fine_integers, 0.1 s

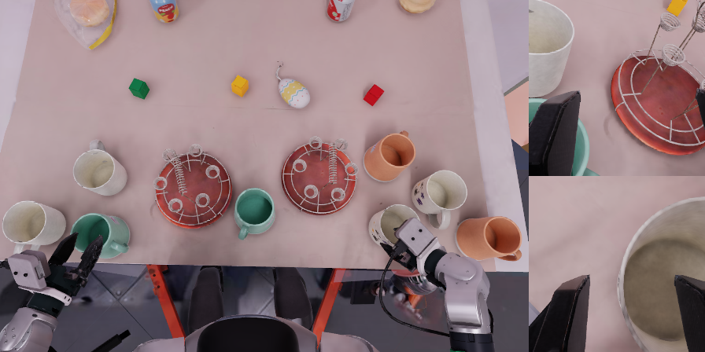R 196 -293 101, 46 39 -80, 68 -73 4, 40. L 196 299 199, 89 -26 -37, -13 -93 35, 54. Camera 137 -5 853, 26 -3 -97, -2 -100 2
19567,-29281,10087,-26022,-10459,-8892,4035,19644,29927,19854,23272,1092,15006,5427

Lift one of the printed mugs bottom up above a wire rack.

19740,-28718,8992,-25925,-10395,-8827,3995,19642,29943,19848,23287,1109,15018,5484
